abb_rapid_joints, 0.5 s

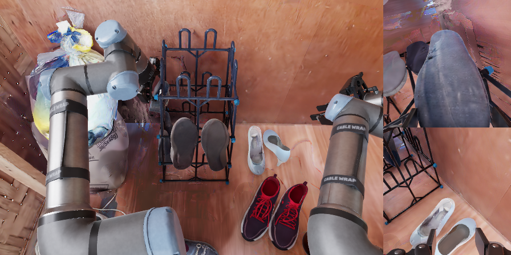R joints -115 -98 -86 -75 129 -73, 548 -435 372, 41 49 -77, 77 -64 0, 50. L joints -76 -95 -78 -85 71 -58, 611 134 407, 27 -27 -93, 89 -30 34, 88. Camera -3 0 1065, 56 1 -83, 3 -100 0
T_ROB_R: MoveAbsJ [-115.4,-98.2,-85.6,-74.9,128.6,-72.6], vmax, fine, tool0;
T_ROB_R: g_MoveTo 50.3;
T_ROB_L: MoveAbsJ [-75.8,-94.8,-78.0,-85.4,70.9,-58.0], vmax, fine, tool0;
T_ROB_L: g_MoveTo 87.6;

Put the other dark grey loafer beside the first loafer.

T_ROB_R: g_MoveTo 50.6;
T_ROB_L: MoveAbsJ [-76.0,-94.9,-78.5,-84.6,71.0,-58.3], vmax, fine, tool0;
T_ROB_L: g_MoveTo 47.6;
